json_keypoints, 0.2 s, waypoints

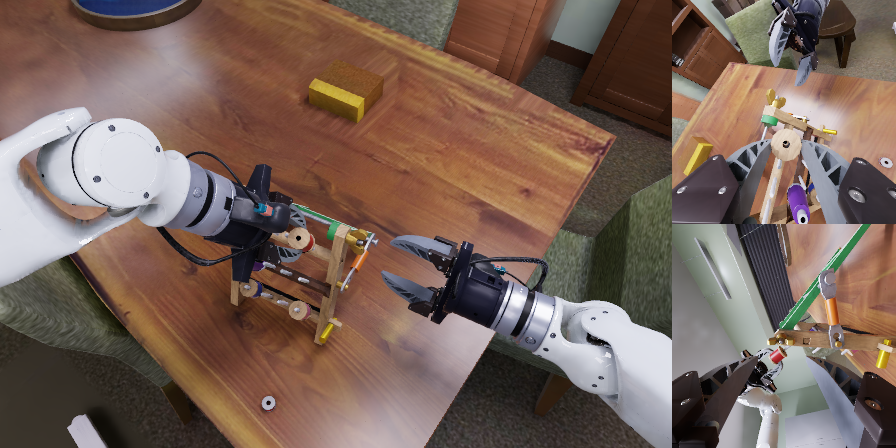R 449 35 224, 16 99 1, -28 6 -96, 57. L 419 168 263, 41 -47 -78, -91 -11 -40, 28. Camera 84 6 804, 56 18 -81, 30 -95 0
{"right": {"points": [429.0, -83.8, 222.7, 459.5, 32.2, 261.1, 438.0, 36.8, 187.4]}, "left": {"points": [370.5, 224.5, 356.8, 397.6, 164.9, 253.5, 441.0, 170.4, 272.8]}}

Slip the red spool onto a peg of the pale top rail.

{"right": {"points": [428.8, -83.5, 222.7, 459.5, 32.5, 261.5, 437.8, 37.1, 187.0]}, "left": {"points": [372.4, 224.4, 353.8, 412.0, 166.4, 256.0, 430.2, 168.7, 264.1]}}
